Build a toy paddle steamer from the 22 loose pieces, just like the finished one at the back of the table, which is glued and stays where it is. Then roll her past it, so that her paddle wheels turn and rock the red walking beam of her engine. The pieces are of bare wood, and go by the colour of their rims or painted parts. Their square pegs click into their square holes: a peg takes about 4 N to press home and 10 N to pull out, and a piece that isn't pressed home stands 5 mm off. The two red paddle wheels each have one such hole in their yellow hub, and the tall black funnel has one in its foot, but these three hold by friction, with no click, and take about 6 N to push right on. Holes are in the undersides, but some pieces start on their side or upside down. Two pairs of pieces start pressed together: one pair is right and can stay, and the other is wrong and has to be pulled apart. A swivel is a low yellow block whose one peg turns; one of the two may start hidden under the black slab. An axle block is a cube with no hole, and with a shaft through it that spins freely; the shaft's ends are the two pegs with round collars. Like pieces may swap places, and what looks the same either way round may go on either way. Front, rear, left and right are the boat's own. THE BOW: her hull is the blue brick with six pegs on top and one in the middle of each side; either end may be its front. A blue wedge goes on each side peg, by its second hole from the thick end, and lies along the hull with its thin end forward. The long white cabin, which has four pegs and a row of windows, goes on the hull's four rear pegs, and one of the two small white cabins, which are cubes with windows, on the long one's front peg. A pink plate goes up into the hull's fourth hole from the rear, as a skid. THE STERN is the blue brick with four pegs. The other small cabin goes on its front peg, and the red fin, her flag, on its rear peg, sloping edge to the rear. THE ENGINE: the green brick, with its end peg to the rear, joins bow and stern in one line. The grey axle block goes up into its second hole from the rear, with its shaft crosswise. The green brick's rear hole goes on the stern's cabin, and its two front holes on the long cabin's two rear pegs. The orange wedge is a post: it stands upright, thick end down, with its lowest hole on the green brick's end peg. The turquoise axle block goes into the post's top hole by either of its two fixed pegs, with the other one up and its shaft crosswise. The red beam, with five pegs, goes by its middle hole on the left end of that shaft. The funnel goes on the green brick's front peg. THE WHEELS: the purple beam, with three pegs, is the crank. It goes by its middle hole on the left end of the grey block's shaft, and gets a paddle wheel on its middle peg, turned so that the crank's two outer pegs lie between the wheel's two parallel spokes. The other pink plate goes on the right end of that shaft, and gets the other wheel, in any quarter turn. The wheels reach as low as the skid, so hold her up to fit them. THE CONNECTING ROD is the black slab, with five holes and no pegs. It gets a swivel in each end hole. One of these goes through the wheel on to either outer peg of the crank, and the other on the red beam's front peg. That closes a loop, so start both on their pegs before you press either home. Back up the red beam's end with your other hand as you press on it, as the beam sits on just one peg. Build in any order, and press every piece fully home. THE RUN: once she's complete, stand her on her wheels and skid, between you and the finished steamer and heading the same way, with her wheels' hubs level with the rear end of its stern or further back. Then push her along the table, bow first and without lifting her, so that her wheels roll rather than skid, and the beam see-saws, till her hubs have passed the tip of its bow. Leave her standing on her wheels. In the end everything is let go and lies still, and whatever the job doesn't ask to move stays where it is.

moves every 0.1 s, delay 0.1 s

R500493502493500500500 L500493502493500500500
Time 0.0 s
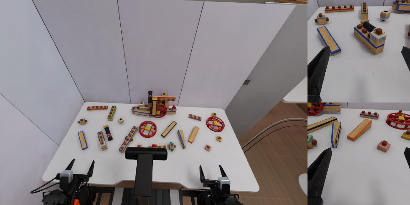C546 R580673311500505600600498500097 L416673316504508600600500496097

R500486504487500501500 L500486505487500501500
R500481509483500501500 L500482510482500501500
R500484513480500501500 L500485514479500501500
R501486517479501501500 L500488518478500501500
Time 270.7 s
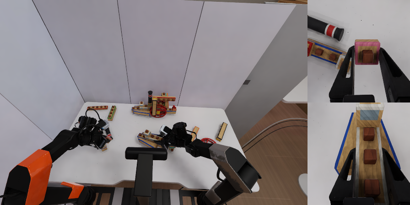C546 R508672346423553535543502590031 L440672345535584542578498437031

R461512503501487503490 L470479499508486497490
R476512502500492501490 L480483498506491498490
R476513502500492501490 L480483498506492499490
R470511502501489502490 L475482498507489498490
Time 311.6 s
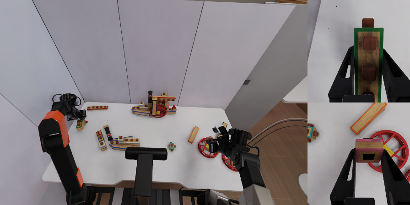C546 R581658338484571569597500523031 L386678384489591540595498531032

L528469473501497501490
L528473472501497501490
L530476472502497501490
L530478471502497501490
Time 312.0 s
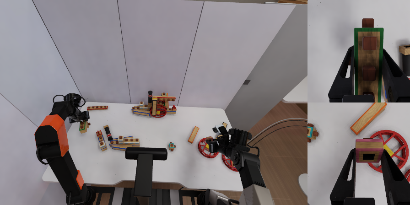C546 R581658338484571569597500523031 L396672374486592537593499538032

L531480470503498501490
L530482470503498501490
L530484469503498501490
L530488470504498501490
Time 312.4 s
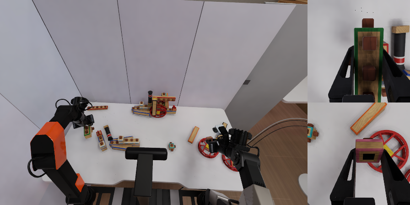C546 R581658338484571569597500523031 L406669364483592535590501543032

L530492470504499501490
L530494469504499501490
L530496470505499501490
L529499470506500501490
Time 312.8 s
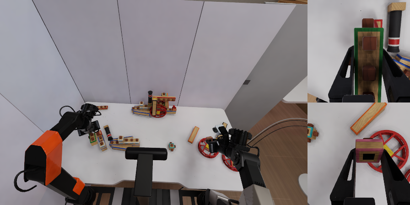C546 R581658338484571569597500523031 L415670354479591536588502548032

L525500474505500500490
L521503479505501500490
L517505483505501500490
L515506485504501500490
